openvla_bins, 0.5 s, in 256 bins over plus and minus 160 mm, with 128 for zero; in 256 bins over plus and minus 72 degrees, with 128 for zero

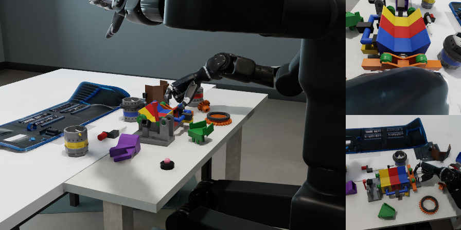R 2 -21 1474, -36 80 -47, -91 -20 36, 22, tips -33 89 167, -36 135 178, -33 94 115, -52 95 113, -70 99 108. L -166 -234 1138, -37 54 75, -12 -83 54, 86, tips 2 72 167, 4 172 177, 14 99 111, 32 102 111, 50 107 111. Camera 466, 0 -95 -30

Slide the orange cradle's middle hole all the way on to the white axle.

126 130 123 128 128 128 81 128 128 128 128 128 128 128 128 128 128 128 128 128 128 128 128 128 128 128 128 128 255 128 128 128 128 128 128 128 128 128 128 128 128 128 128 128
